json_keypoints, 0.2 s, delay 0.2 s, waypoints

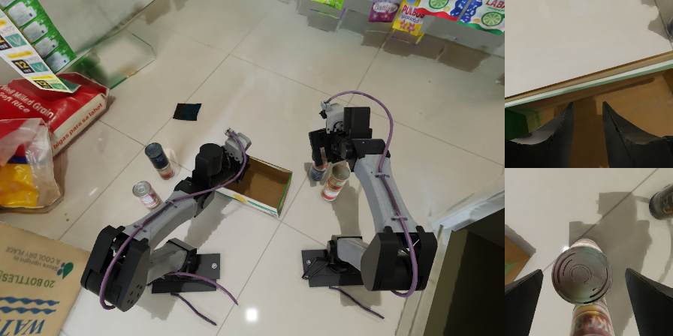R 297 -212 155, 63 18 -75, 28 -96 0, 83. L 289 40 126, 69 -61 -40, -66 -75 -1, 27. Camera -158 19 900, 48 0 -88, -3 -100 -2
{"right": {"points": [221.1, -233.6, 245.3, 282.9, -162.8, 154.7, 311.2, -261.4, 155.1]}, "left": {"points": [206.5, 112.7, 174.0, 273.4, 22.4, 125.8, 304.5, 57.6, 126.1]}}

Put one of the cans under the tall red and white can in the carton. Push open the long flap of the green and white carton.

{"right": {"points": [221.2, -233.8, 245.6, 289.1, -183.9, 155.2, 305.2, -240.9, 155.3]}, "left": {"points": [236.6, 98.5, 185.4, 303.4, 8.3, 137.0, 334.2, 43.0, 137.1]}}
